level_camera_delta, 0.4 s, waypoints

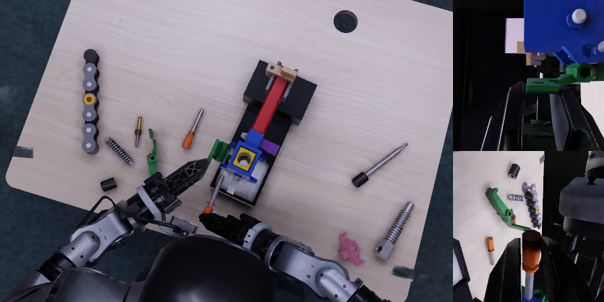R -30 922 45, -77 51 38, -47 -86 21, 13. L -37 883 129, 81 -1 59, 0 100 2, 18. Camera 1082, 0 99 17, 100 0 0

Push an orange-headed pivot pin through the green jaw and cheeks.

R500500500500500500487 L502500499500499500482
